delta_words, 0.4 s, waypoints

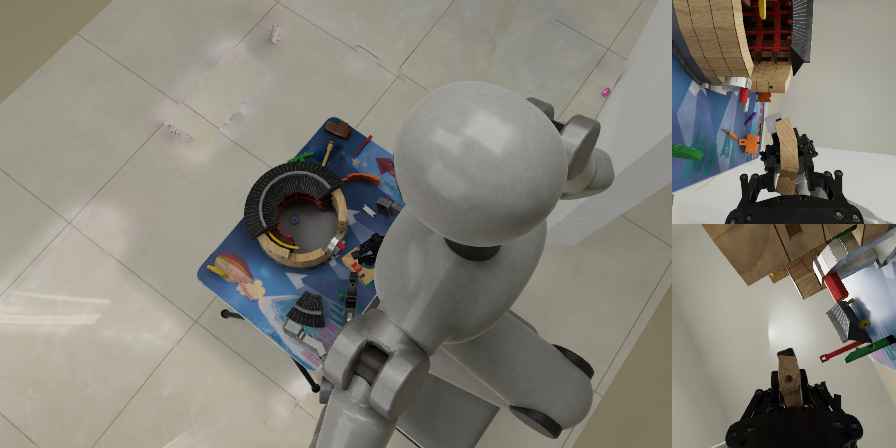R 52 1292 323, -91 -1 -42, 17 91 -39, 20. L 39 1277 262, 11 20 97, -2 -98 20, 29. Camera 1431, 0 95 30, 100 0 0

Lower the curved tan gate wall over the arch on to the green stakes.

R tipaway 0 close 20 L right 2 down 6 away 22 tipaway 0 open 1
